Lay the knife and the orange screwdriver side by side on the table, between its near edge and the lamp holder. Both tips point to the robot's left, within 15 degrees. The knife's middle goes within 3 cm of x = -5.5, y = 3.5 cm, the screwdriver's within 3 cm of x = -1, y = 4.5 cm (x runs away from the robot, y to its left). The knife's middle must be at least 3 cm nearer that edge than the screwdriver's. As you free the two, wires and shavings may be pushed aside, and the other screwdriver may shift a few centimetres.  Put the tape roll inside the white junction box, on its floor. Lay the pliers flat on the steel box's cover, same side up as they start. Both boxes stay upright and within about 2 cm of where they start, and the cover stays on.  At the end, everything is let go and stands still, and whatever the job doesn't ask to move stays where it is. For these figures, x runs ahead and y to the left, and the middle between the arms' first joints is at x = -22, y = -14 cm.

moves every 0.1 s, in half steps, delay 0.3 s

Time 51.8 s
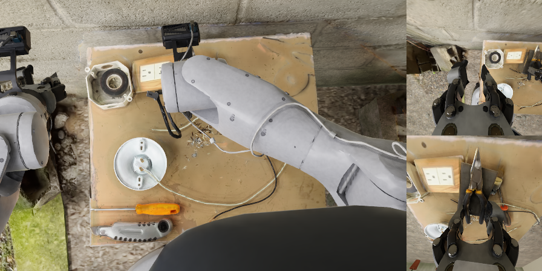C581 R494753313498597523599499516046e562676260 L429722310493582557599499514027e402679202

hold
R496500498
hold
R498500500500502500514
R498498500500502500514
R500500500500500500512
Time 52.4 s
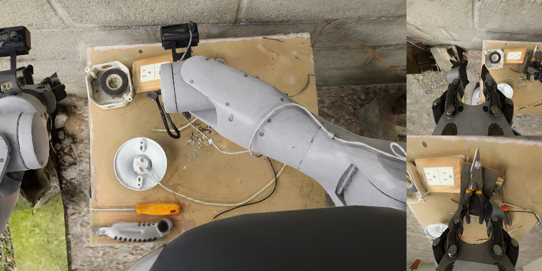C581 R494753313498597523599499516046e561676259 L429722310493582557599499514027e402679202

hold
hold
hold
hold
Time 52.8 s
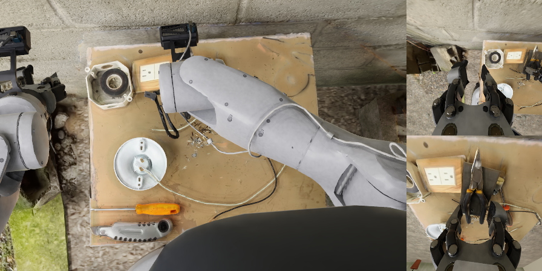C581 R494753313497597523599499516058e562676260 L429722310493582557599499514027e402679202

R505468492
R509434487
R529418492508488503500
R551422492512478505500
R571444493512476503500
R573460495514478503500
